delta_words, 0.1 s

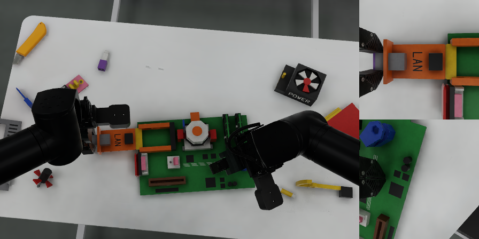R 95 1130 232, -34 94 3, -86 -30 -41, 0. L -237 1125 303, 0 100 0, 7 0 -100, 28. Camera 1158, 0 95 31, 100 0 0

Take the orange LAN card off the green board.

R right 7 down 11 near 10 tipnear 1 tipright 1 L left 10 near 1 tipaway 0 close 12
